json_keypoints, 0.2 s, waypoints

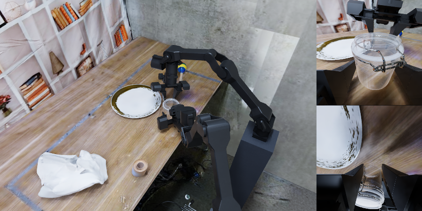R 452 -198 50, -9 26 -96, -71 -70 -12, 41. L 410 -138 37, 77 -59 -24, -60 -80 0, 73. Camera 42 595 848, 37 -62 -69, -86 -51 0
{"right": {"points": [463.3, -229.9, 164.8, 473.6, -177.0, 53.4, 430.7, -219.2, 45.9]}, "left": {"points": [317.0, -67.7, 65.7, 381.7, -175.1, 36.5, 438.0, -100.8, 36.8]}}

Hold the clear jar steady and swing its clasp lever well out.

{"right": {"points": [462.4, -226.0, 155.2, 467.8, -170.1, 44.7, 423.8, -213.0, 38.2]}, "left": {"points": [330.4, -44.3, 66.9, 381.7, -152.0, 37.6, 422.9, -120.0, 38.7]}}
